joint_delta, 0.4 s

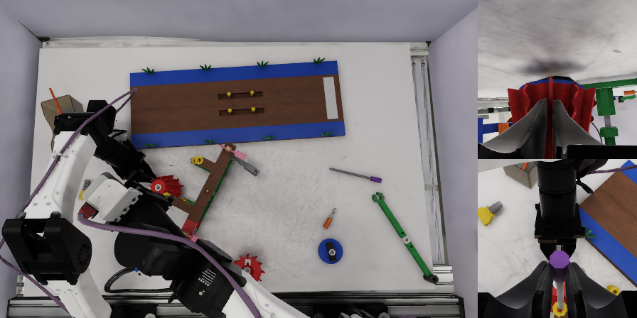R joints 60 119 119 -26 11 1, 330 192 266, 62 66 -42, 75 -65 7, 12. L joints 0 137 111 -81 25 -43, 366 216 40, -28 -42 -86, 75 -66 8, 3. Camera 310 -6 841, 13 -1 -99, 0 -100 1

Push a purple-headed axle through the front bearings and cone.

R500500500500500500488 L491493486504499488497
